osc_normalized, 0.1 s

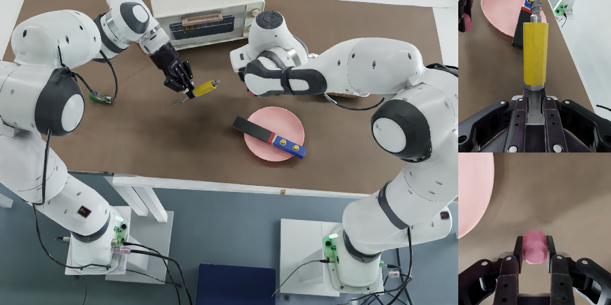R 456 -58 41, 2 3 -100, 49 87 3, 28. L 380 136 119, -48 -60 -65, -88 27 39, 17. Camera -223 -1 1111, 38 1 -92, 7 -100 2

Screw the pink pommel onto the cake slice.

[-0.016, 0.005, 0.058, 0.060, 0.006, -0.037, 0.99, 0.007, -0.062, -0.002, 0.000, 0.000, 0.000, 1.00]
